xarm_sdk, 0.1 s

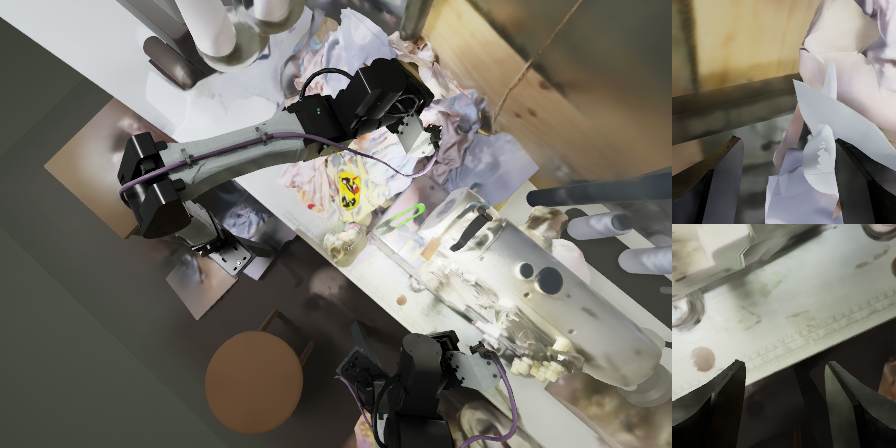R 169 -265 147, 68 -32 -66, -42 -91 2, 45. L 506 126 251, 87 -23 -43, -45 -6 -89, 51. Camera 150 7 806, 11 8 -99, 65 -76 1
right.set_servo_cartesian([169.4, -265.0, 147.5, 178.5, -48.4, -23.6])
right.set_gripper_position(440)
left.set_servo_cartesian([506.5, 126.1, 251.5, -115.6, -8.9, -100.7])
left.set_gripper_position(502)

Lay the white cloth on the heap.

right.set_servo_cartesian([167.3, -281.2, 144.9, 179.3, -47.6, -25.0])
right.set_gripper_position(447)
left.set_servo_cartesian([484.5, 132.5, 275.7, -116.0, -9.1, -100.0])
left.set_gripper_position(511)
